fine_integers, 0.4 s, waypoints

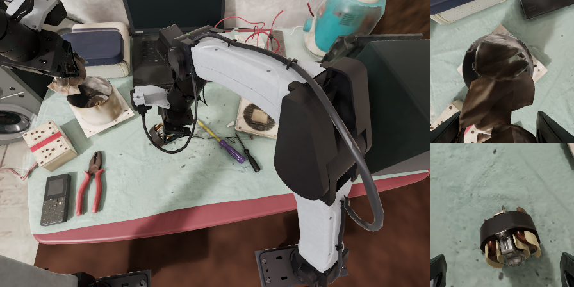R 365 70 91, -8 49 -87, 99 13 -2, 87. L 436 258 227, 43 -2 -90, -26 -96 -10, 55. Camera 73 5 533, 45 -12 -89, -14 -99 6
36491,6958,9122,-17875,-20226,-4555,8740,43624,25823,22742,-29947,4244,-6872,5548

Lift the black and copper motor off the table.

37291,7743,10087,-16972,-20693,-4725,8819,41898,24931,22725,-30559,3215,-6984,1484
